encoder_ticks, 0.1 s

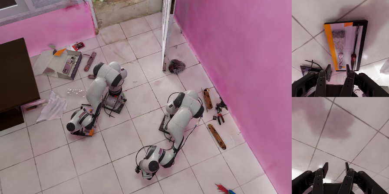R joints -124 19 -64 -117 -4 122 -79, -554 -188 244, 9 33 -94, -96 27 1, 50. L joints 53 -18 117 -133 4 115 -30, -382 403 139, 45 12 -88, -25 97 0, 46. Camera -909 -379 2214, 41 17 -90, 39 -92 1
642,2261,1324,721,1999,3435,1147,50,2655,1847,3382,539,2097,3357,1711,46

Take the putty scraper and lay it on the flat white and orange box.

642,2261,1324,721,1999,3435,1147,50,2653,1840,3383,541,2098,3358,1709,46
